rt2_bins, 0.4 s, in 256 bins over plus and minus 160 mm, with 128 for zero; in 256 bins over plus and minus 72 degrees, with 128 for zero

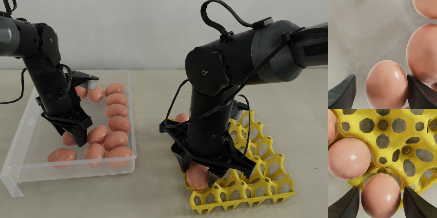R 292 -66 68, 0 1 -100, -60 -80 0, 47. L 419 198 30, -8 -10 -99, -60 -79 13, 54. Camera 14 3 457, 75 -1 -66, -1 -100 1

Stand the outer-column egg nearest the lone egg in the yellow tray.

0 128 128 128 128 128 128 119 128 128 128 128 128 128 161
